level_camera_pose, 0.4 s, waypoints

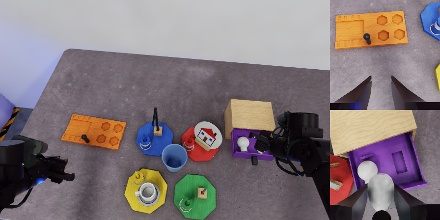R 304 633 244, -8 90 43, 90 25 -36, 34. L -299 584 182, 15 82 56, 97 0 -26, 25. Camera 782, -1 86 51, 100 1 0
R576658311492590543590525464034 L425646295515582556597500474025

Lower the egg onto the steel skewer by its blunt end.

R563648303471577557545563437023 L425646295515582556597500474026
